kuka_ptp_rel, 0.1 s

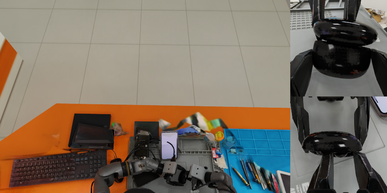R joints 25 -79 -10 -20 37 8 60, 178 -194 43, 17 63 -76, 95 -30 -4, 23. L joints -57 19 -76 8 -49 9 -31, 173 -169 30, -25 -92 -30, -97 24 9, 61. Camera 30 -11 1066, 47 2 -88, 3 -100 -1

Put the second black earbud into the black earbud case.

R: PTP_REL {A1 1.88, A2 0.61, A3 -2.24, A4 0.60, A5 0.19, A6 -1.31, A7 1.33}
R: GRIP(21.6)
L: PTP_REL {A1 0.04, A2 0.04, A3 -0.03, A4 0.10, A5 0.04, A6 -0.09, A7 -0.06}
L: GRIP(50.3)
